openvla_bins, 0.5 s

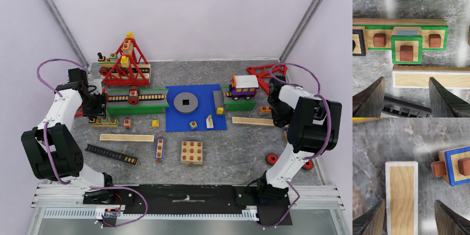R 486 18 900, 66 44 61, -13 87 -48, 45. L -338 -9 869, 3 16 99, 100 1 -3, 39. Camera 850, -3 -49 -87

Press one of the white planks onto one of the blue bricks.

133 133 136 128 128 128 135 128 128 128 128 128 128 115
